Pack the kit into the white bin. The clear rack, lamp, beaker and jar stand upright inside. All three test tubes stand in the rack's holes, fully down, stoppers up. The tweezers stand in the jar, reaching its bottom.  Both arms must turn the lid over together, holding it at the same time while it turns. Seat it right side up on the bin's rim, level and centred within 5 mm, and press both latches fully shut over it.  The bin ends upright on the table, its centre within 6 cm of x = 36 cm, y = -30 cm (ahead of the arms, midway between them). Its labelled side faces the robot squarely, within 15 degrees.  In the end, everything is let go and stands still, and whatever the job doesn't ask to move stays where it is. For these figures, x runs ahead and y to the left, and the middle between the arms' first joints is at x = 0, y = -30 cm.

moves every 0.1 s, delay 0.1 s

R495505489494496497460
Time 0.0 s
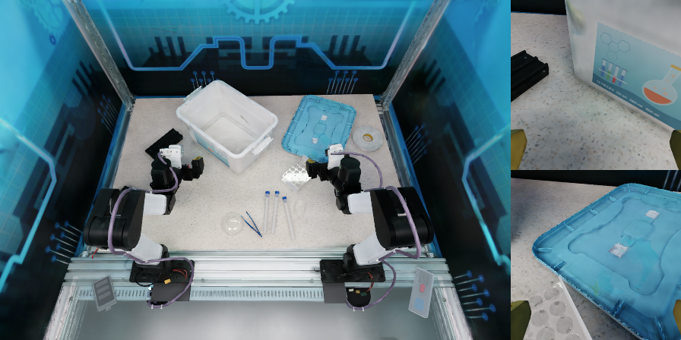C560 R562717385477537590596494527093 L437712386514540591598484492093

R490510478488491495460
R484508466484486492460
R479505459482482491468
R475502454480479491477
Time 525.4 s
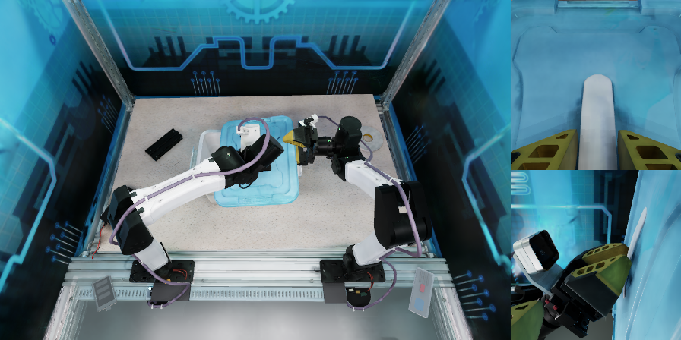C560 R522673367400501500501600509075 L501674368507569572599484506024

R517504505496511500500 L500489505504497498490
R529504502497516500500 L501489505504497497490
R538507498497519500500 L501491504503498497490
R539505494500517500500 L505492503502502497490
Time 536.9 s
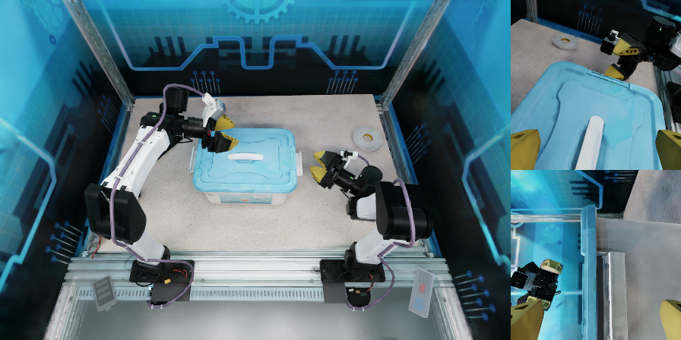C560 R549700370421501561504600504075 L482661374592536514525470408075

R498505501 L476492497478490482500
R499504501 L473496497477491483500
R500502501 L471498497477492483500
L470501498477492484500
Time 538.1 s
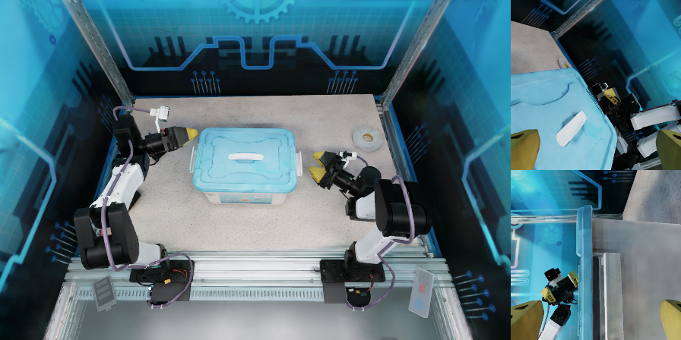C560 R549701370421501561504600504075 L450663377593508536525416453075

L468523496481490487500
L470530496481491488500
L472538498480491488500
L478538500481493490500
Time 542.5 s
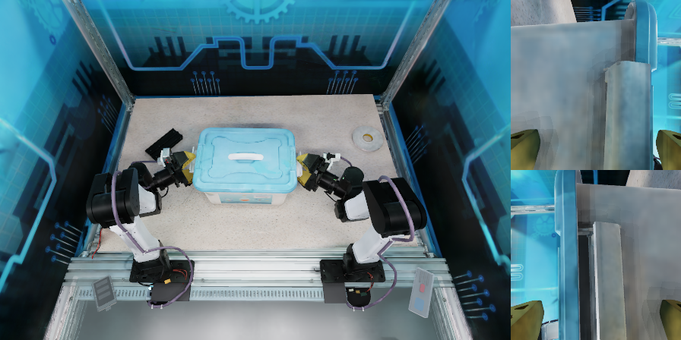C560 R535703368418503558504600501075 L445701375585506552500401510075

R501487508503504500500 L500482502505497500500
R506482508504503501500 L495484502504498500500
R509478507506502501500 L492485501503498500500
R511477507506502501500 L490483501
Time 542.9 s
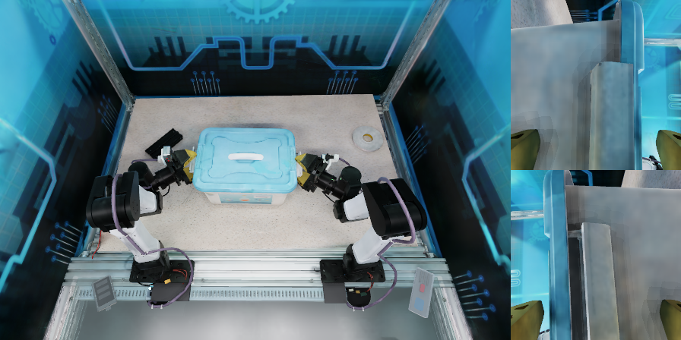C560 R535703368419505559505600498075 L446699375584505554501400508075

R512477507506502501500 L488482501503499500500
R511477505505501501500 L488482501
R509477504505499500500 L490482501503501500500
R507477503505498500500 L493481500504502500500
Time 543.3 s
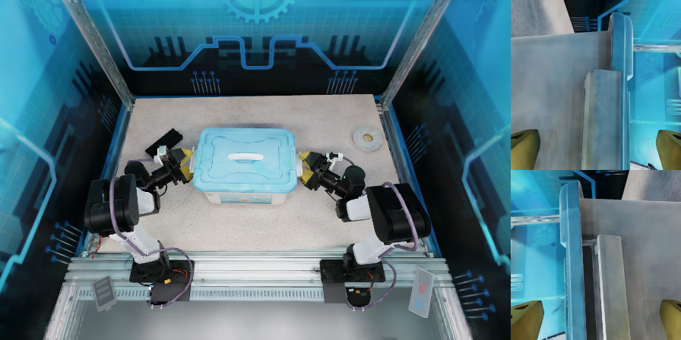C560 R538701369421505562505600498075 L442698376582505557500400509075

R506478503505498500500 L494480500504503500500
R504479503506498500500 L495479500505503501500
R503479503506498500500 L495477501505503501500
R503477504507498500500 L496477501505503501500
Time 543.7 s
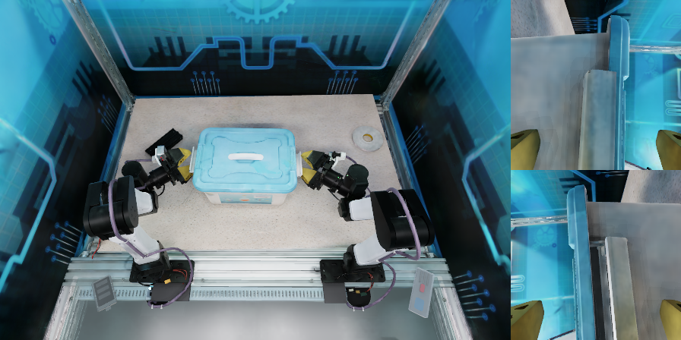C560 R539700369421506561505600497075 L441697375582506557500401510075

R503475504507499500500 L497478501505502501500
R503474504507499501500 L497479501505502501500
R502475503507499500500 L497478501506502501500
R502477504507499500500 L497479502506502501500
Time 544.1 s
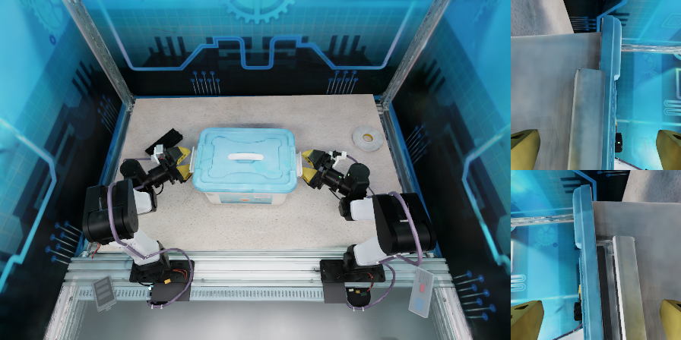C560 R540699369421506561505600497075 L441695375582506556500401511075

R502479504507499500500 L497480502506502501500
R502480504507499500500 L497481502506502501500
R502480504507499500500 L497481501506502501500
R502480504507499501500 L497481501506502501500
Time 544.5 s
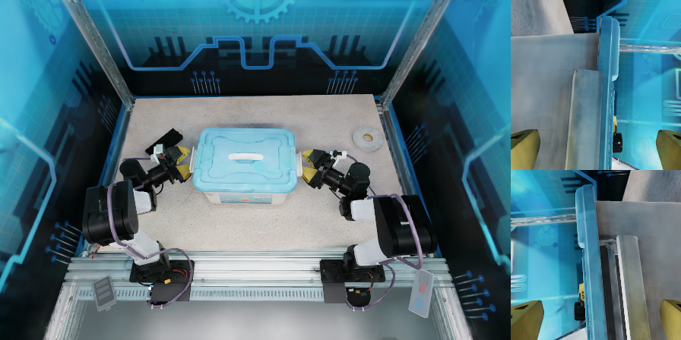C560 R540698369421506561505600497075 L441695375582506556500401511075

R502482504507499500500 L497481501506502501500
R500486502506499500500 L498484501505502501500
R500489500505499500500 L499491500
R500495499 L500497500
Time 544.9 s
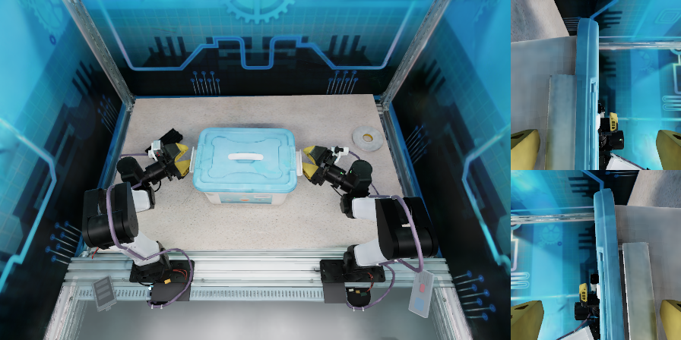C560 R540694370421503561504600501075 L440690376583504555501400505075

hold
hold
hold
hold
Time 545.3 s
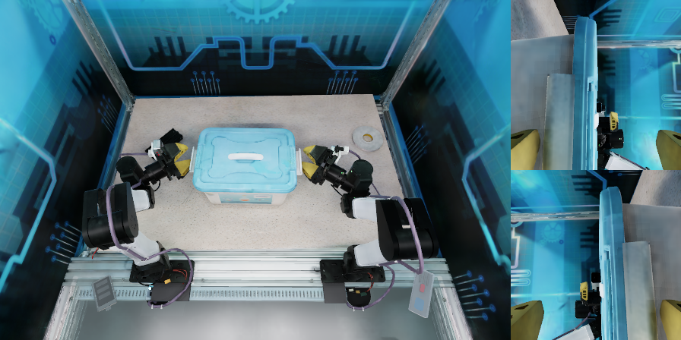C560 R540693370420502561504600503075 L440690376584504555501400506075

hold
hold
R500502501
R500503501
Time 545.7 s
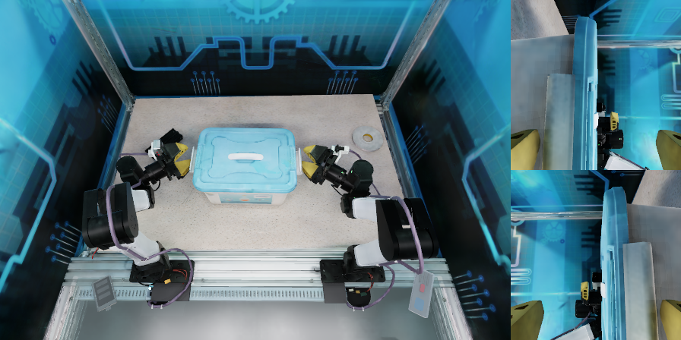C560 R540693370420501561504600504075 L440690376584504555501400506075

R500503501
R500500500 L500497500
R500498500 L500495500
R500496500 L500493500
R500494501 L500493500
